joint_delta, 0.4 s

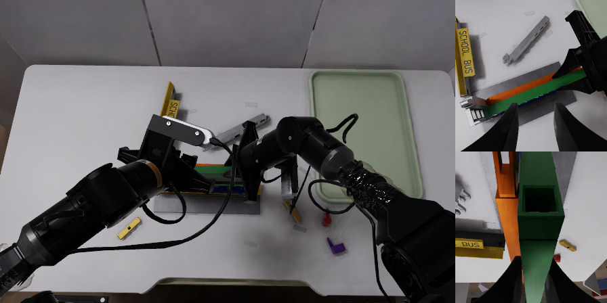R joints 33 106 -75 32 50 105, 297 -8 158, 0 50 -87, -100 0 0, 16. L joints -48 76 -67 14 50 -34, 269 76 292, 51 -31 -80, -37 -92 12, 27. Camera 32 2 929, 37 0 -93, 2 -100 1

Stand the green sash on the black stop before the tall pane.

R509504497495492512484 L500500500500500500499
